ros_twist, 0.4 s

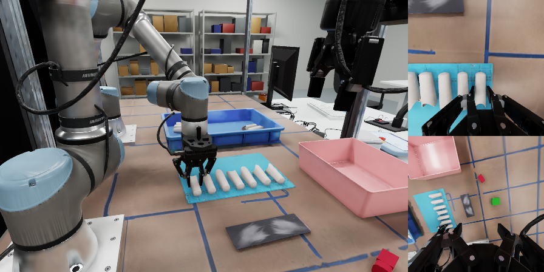R 496 -461 350, -7 1 -100, -21 -98 0, 87. L 327 -158 28, 0 1 -100, -100 -3 0, 34. Camera 213 -791 448, 20 90 -37, 98 -22 1

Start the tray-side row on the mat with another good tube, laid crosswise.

right_twist: {linear: {x: 0.000, y: 0.000, z: 0.000}, angular: {x: 0.00, y: 0.00, z: 0.00}}
right_gripper: {position: 0.087}
left_twist: {linear: {x: -0.001, y: 0.006, z: 0.088}, angular: {x: 0.00, y: 0.00, z: 0.00}}
left_gripper: {position: 0.033}
